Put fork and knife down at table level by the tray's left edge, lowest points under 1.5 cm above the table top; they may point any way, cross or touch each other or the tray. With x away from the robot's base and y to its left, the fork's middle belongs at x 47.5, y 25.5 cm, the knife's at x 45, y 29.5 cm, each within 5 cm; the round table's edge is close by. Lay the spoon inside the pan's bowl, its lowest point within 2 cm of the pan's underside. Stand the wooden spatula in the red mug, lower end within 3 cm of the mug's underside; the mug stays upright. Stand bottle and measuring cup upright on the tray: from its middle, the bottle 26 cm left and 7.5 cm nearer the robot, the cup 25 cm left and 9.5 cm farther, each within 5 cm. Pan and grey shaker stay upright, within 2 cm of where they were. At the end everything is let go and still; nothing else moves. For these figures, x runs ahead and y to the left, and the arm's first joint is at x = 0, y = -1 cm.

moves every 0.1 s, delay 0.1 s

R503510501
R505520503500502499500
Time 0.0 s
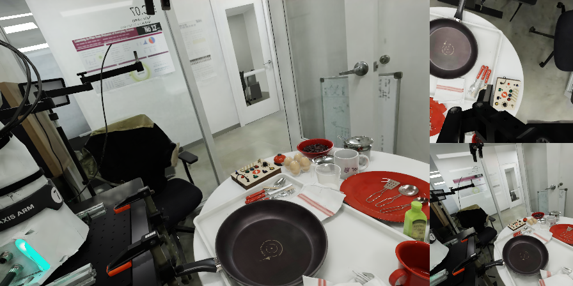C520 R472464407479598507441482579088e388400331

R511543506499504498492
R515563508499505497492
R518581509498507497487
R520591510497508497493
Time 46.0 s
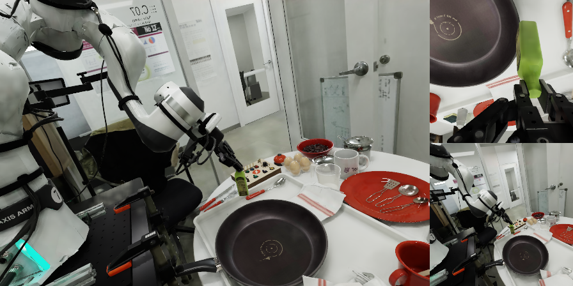C520 R496585407544590499506498600017e409447405

R467527531497496497490
R484540522497497497490
R498550515497497497490
R508551512497497497490
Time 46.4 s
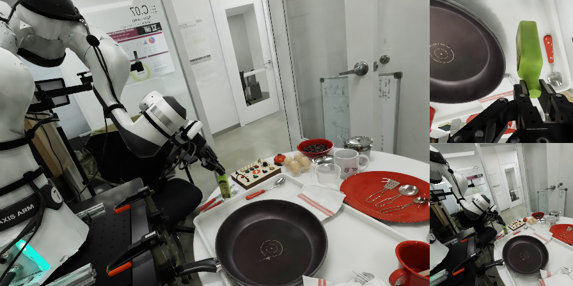C520 R483590413544590499505498600017e397449408

R513549515498496497490e504553517
R513542518500496497490
R512536519500495498490
R511527518500494498490
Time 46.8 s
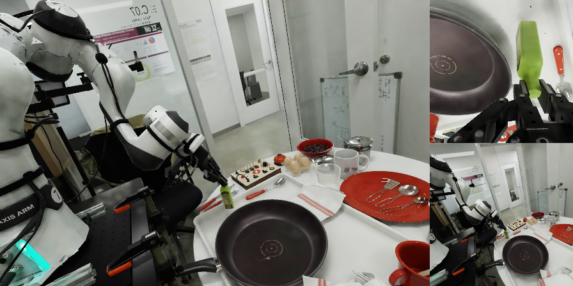C520 R483600412545589497507500600017e396459412

R510520518500494499490
R508515518500494499490
R507513518500495499490
R506512517500495499490
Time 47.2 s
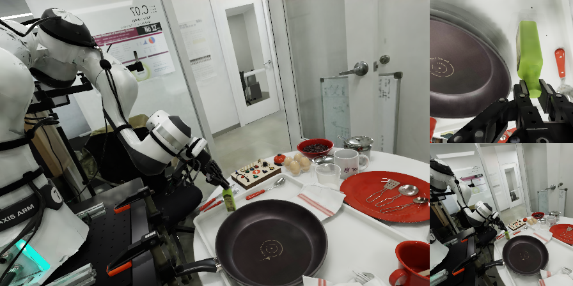C520 R484603412546589497506500600017e396463413

R506513517500495499490
R506513517499495499490
R506513517499495499490e506510502
R506513517499495499490
R506513516499494499490
R506512515499494500490
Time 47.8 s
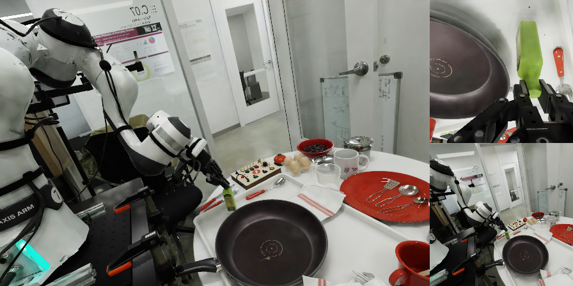C520 R484603413546589498507499600017e396463413

R506511514498494500490
R506511514499494500490
R506511515499494499490
R505511516499494499490
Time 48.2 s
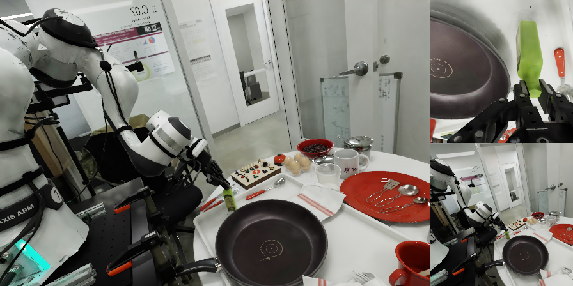C520 R484603412546589497507499600017e397463413

R505511516499494499490
R505511516499494499490
R505511516499494499490
R505511516499494500490
R504511516498494500490
R504515516498493500490
R505518516498493500490
R505521516499494499490
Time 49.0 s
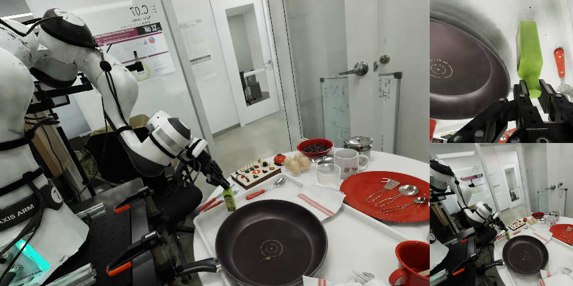C520 R484604412546589497507499600017e397464413

R506523515499494499490
R507521515499494499490
R506519516499494499490
R507516516499494499490
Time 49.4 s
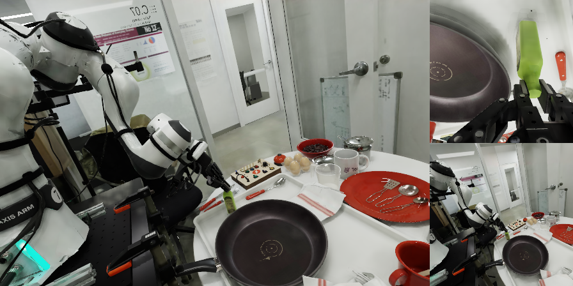C520 R483606412546589497507500600017e397465413

R506514517499494499490
R506514516499494500533
R506514516499494500533
R506514516499494500533
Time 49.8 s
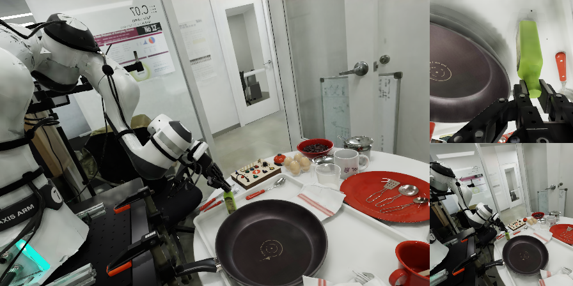C520 R484606412546589497507500600022e397466413

R505514516499494500523
R505514515499494500514
R504514515499494500505
R503504516499494499500
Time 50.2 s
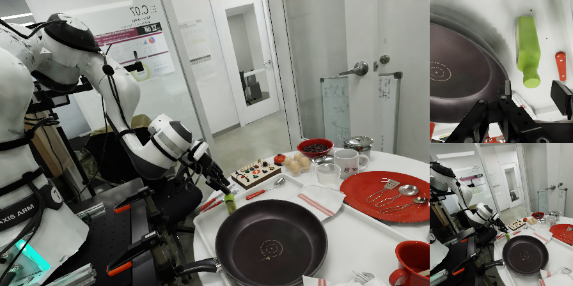C520 R484606413546589497507500600050e397466413

R502494516499494499500
R505483519499493501500e512475493
R507473522498492503500e522459487
R522475529497488510492
R532483532496486516492
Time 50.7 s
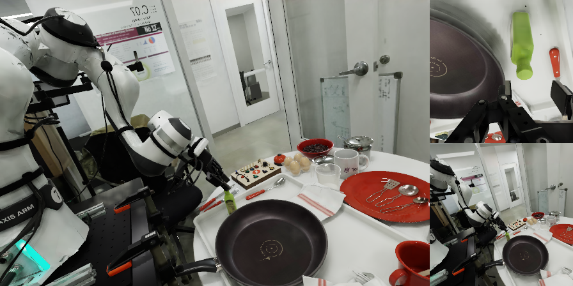C520 R485603415546589499504499600049e401461411

R536487533497487515494
R543493536499487515491
R550490539499486513491
R546500541497484514494
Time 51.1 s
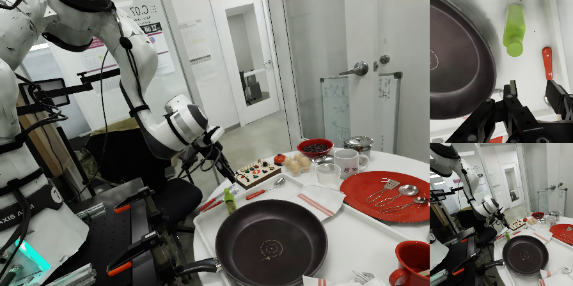C520 R491600418530595499496502600036e426447398

R547498543498484514500
R553509545499483517494
R557521546499482520493
R549543542499485518491
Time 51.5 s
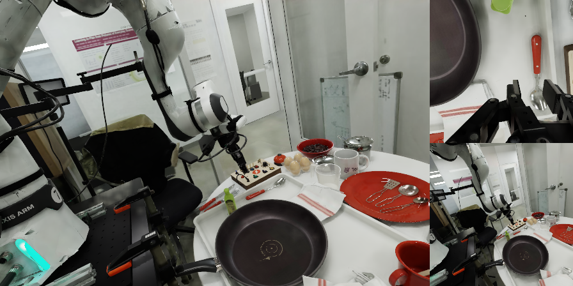C520 R503598426516599499482504598030e451445377

R539563539501489516500
R523575532502493511500
R511578527502496508500
R507568522502497505500
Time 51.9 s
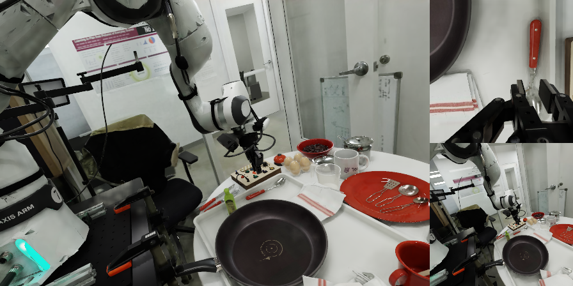C520 R514609431503600498472503596024e463459369

R507557518501498503500
R509542516
R509532515
R509522513
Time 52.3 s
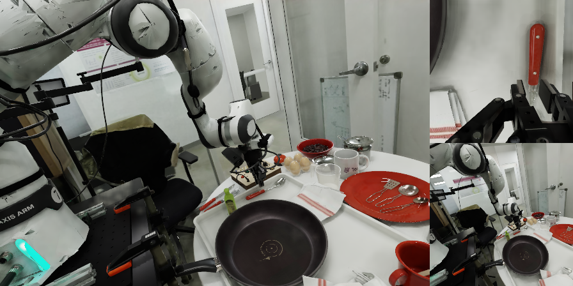C520 R513623433501600499471501596024e465473371

R508515511
R507512509
R506510508
R505510507
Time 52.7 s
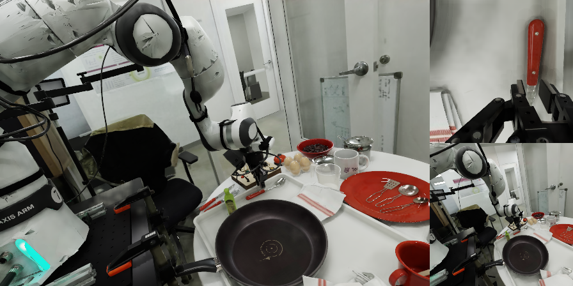C520 R514626434501600500471501596024e465477372

R504510507
R504510507
R505509507
R507505507
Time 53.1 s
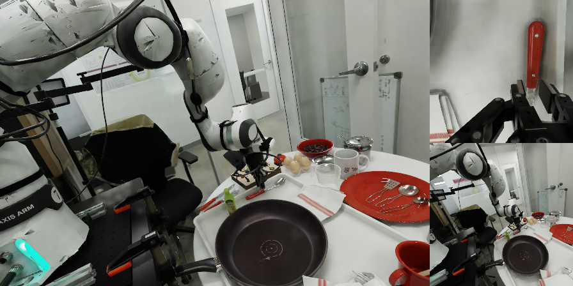C520 R513627435500600499470501595024e465478372

R509501505
R509499504
R508498504
R506499503
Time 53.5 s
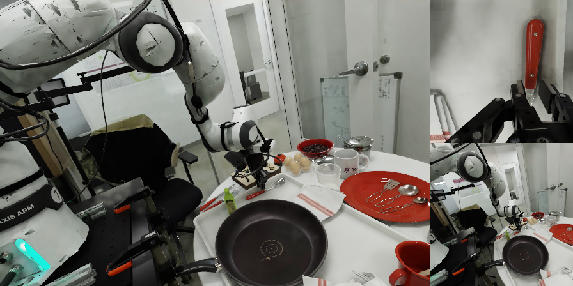C520 R514628435500600499470501595024e465480373

R504499503
R504499502
R504499502
R504499502
R504499502
R504499502
R504499502
R503499502
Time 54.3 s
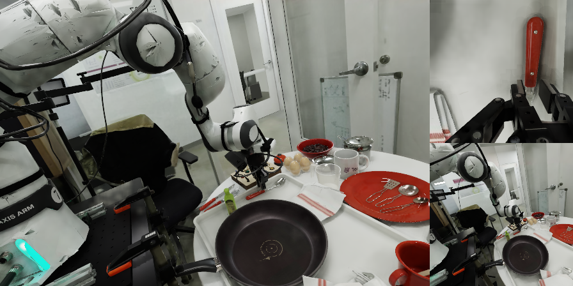C520 R515628436500600499470501595024e465480373

R502499502
hold
hold
hold
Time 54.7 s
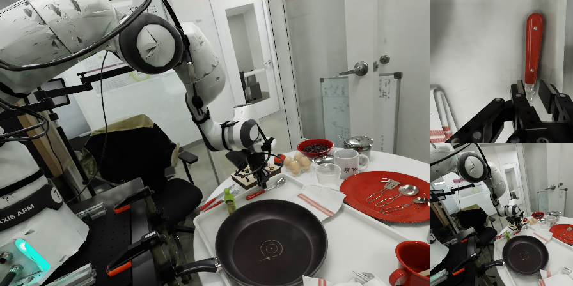C520 R515628436500600499470501595024e465480373

hold
R499505500
R499509500
R499513500
R499516500
R500515501
R501513501
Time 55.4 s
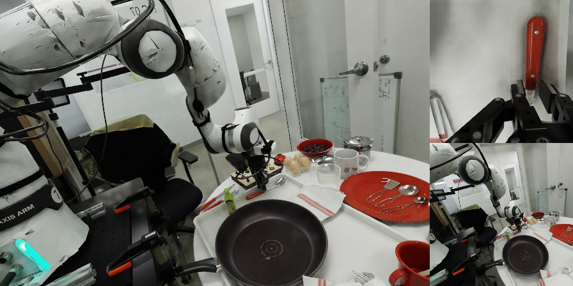C520 R514631436499600499470501595024e465483373

R502509501
R503507501
R503504501
R503503500
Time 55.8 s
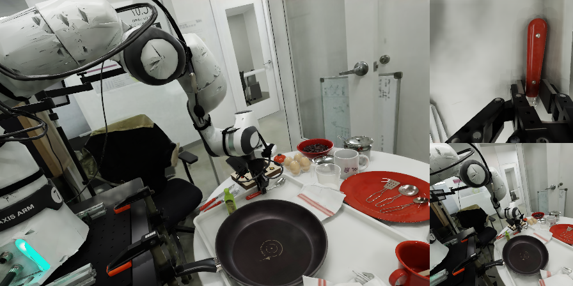C520 R514634436499600499470500595024e464486373

R503502500501500499476
R503502500500500499476
R502502500500500499479
R502502500500500499485
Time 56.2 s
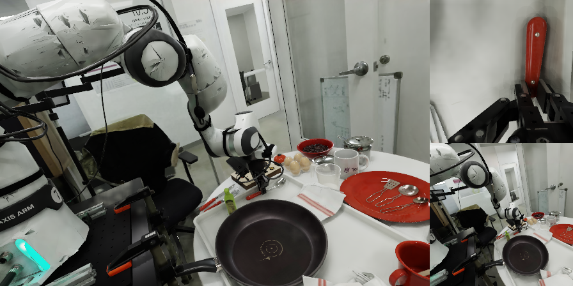C520 R514635436499600499470500595015e464486373

R501493498500500499485
R501484497500500499485
R500464493
R499444490
R495435476
R492433461
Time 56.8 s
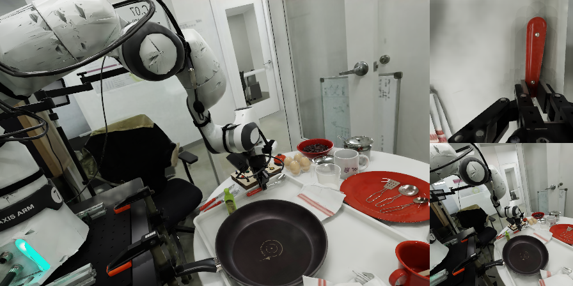C520 R516629437501600500469500595015e465481373

R487447437
R484463420
R480477408
R477484404
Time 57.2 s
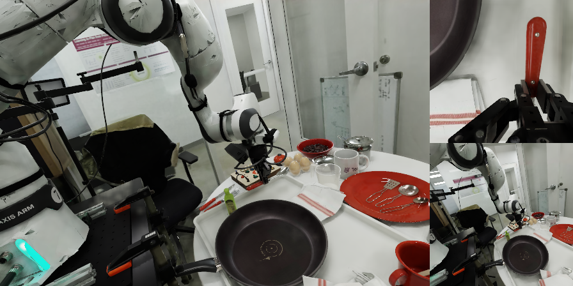C520 R517617423501600498470502595015e466466367

R471487406
R466486411
R460486419
R456485427
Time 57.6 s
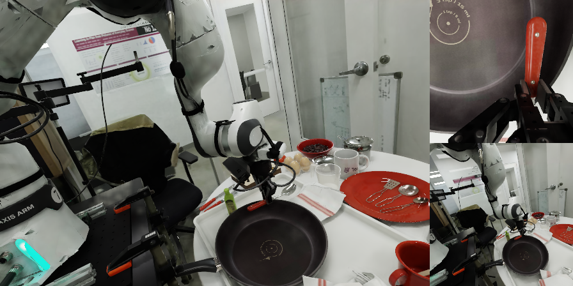C520 R513618396500600498471502596015e468458357

R457492439
R459499448
R466509464
R474518476
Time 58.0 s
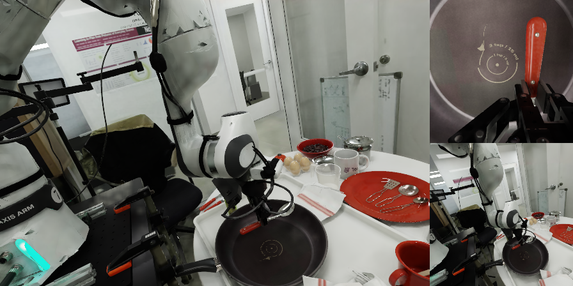C520 R504619376500600497470502595015e468455353

R481524490
R487527499
R492524504503500500490
R497520506503501499490
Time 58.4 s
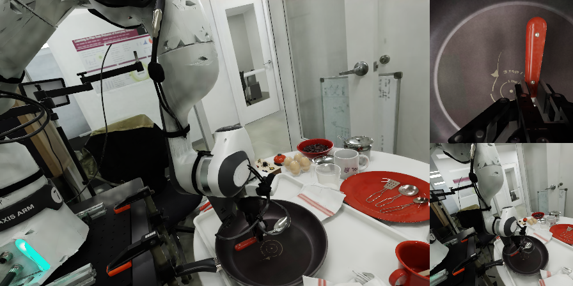C520 R498626370499600497469503595015e469460355

R500512506503502499490
R500505505503502499490
R499501505503502499490
R498498505503502499490
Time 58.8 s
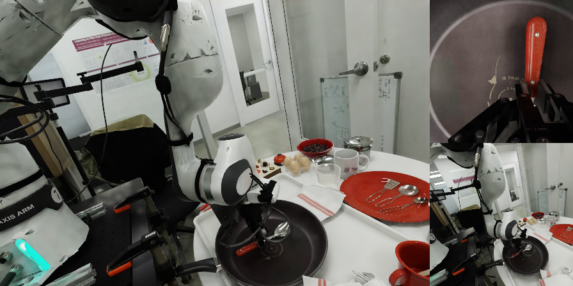C520 R499630370499600497468502595015e470464355

R497498505503502499490
R497498504503502499490
R496498504503502499490
R496498504503502499490
R496498504503502499490
R496498504502502500490
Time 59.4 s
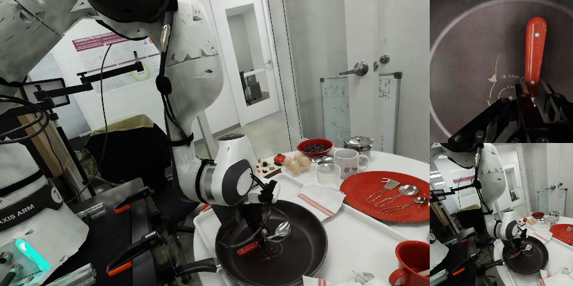C520 R499630370499600498468502595015e470464355

R496498504502502500490
R496498504502502500490
R496498504502502500490
R495501504502502500490
R495505504502502500490
R495507504
R496509504
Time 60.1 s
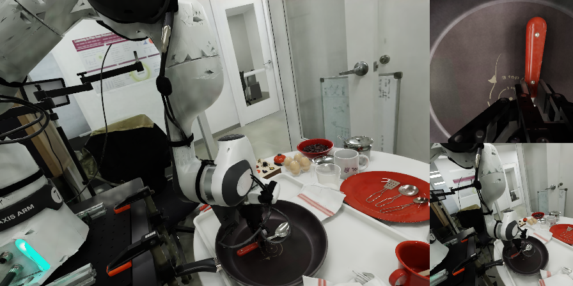C520 R499631370499600498469502595015e470465355

R497507505502501499520
R498504505503501499520
R499501504502501499520
R499500503502501499511
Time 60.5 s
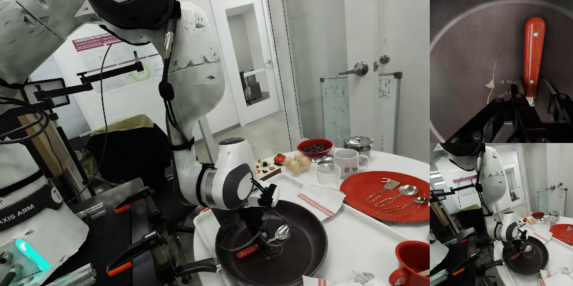C520 R498633371499600498469502595028e470467356

R499489503
R498479502
R501457505502502499500
R504436507502503498500
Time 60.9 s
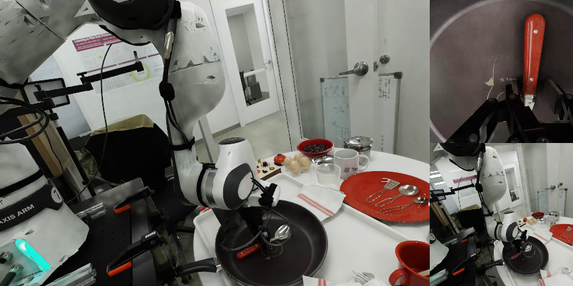C520 R499632371500600498469501595035e470466356

R515427515503507495500
R525425522503510494500
R538439531503514491500
R547454539503517489500e480474526
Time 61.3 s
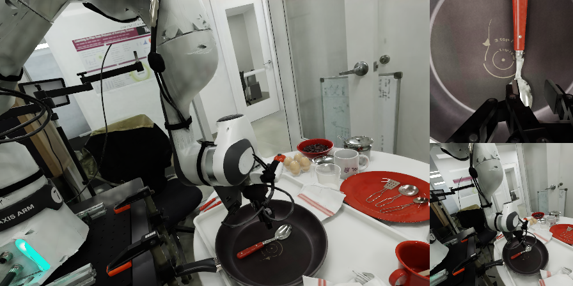C520 R509617377507600502474500596035e467455356

R554468545503519487500
R560478549502519486500
R565482551503519485500
R570486550503519484500
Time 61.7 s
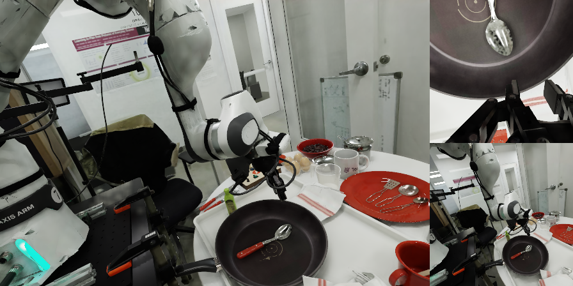C520 R526605390521598502491500600035e462451365

R571490545503519484500
R571493543503519485500
R567499539503517486505
R564505535503515487505
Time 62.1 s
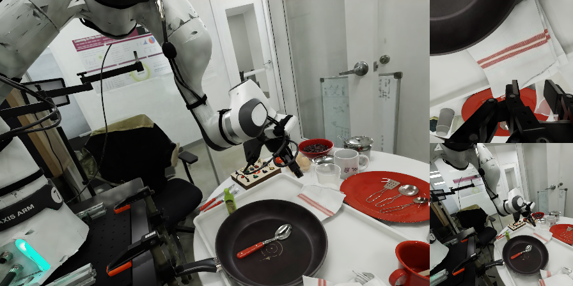C520 R546599404536593500509496600035e458457377

R557515527502512490500
R551524520502509492500
R542531512501507494500
R535533506501505495500
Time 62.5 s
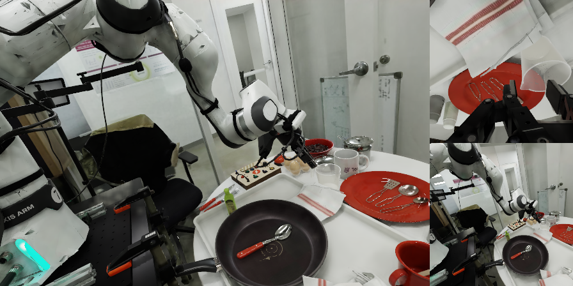C520 R561601413544590497519493598040e457469382

R526530502501503497500
R521525500501502498500
R515516499
R511509499
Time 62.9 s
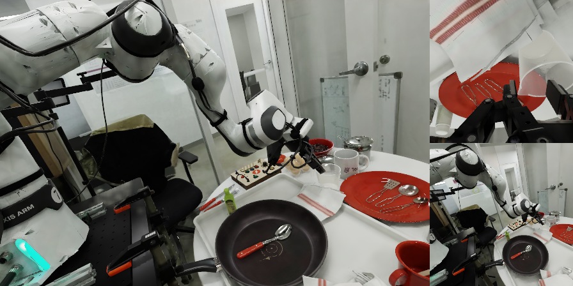C520 R567609414547588497521493598040e459480382

R507504499
R504502499
R503502498
R502502497
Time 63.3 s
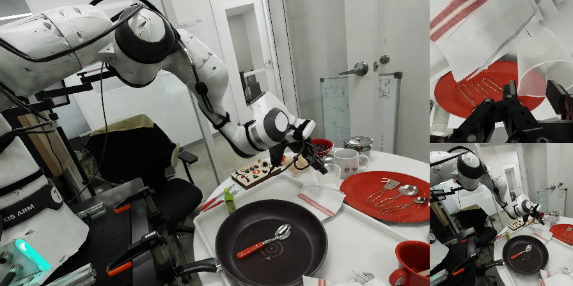C520 R569610415548588497520493598040e459483381

R501503496
R501503496
R501504496
R501503496
R501503496
R501503496
R501503496
R503507494
R505511494
R506513495
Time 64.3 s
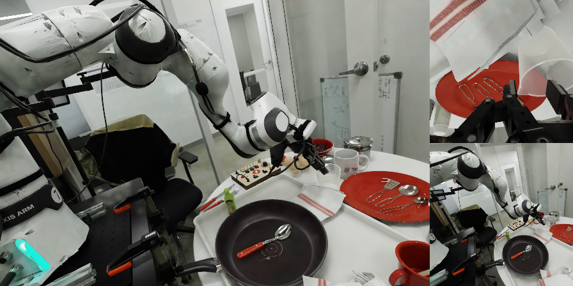C520 R569610414548588496521493597040e460484381

R506513496
R504510499
R502506501
R501503502
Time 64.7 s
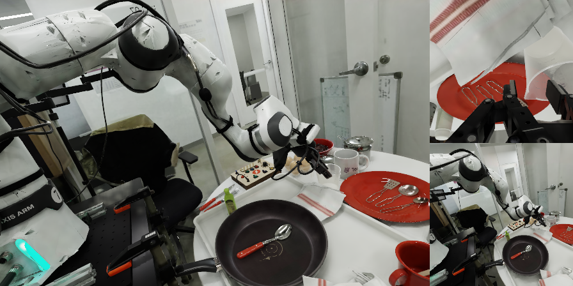C520 R571613412548588496522492597040e460487380

R500501502
hold
hold
hold
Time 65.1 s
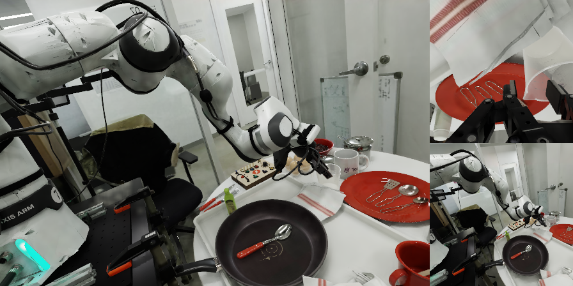C520 R571614412548588496522492597040e461488379

hold
R502506500
R505510501
R509515501
R511518501
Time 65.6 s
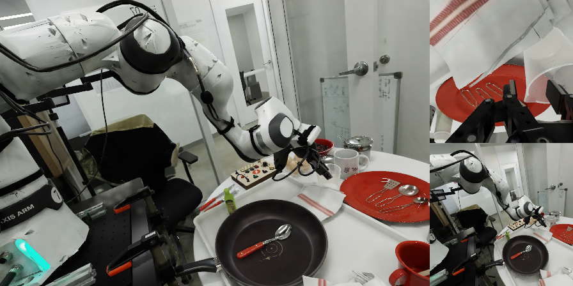C520 R571615412547588496523492597040e461489379

R511518501
R510516502
R508511502
R506506503
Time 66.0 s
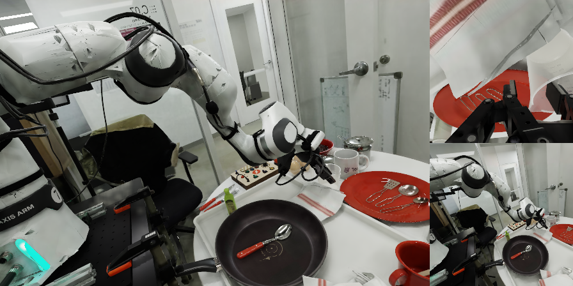C520 R574619412547588496524492597040e462495376

R504503503500498500460
R502501503500498500460
R501500503499498500464
R501500502499498500473
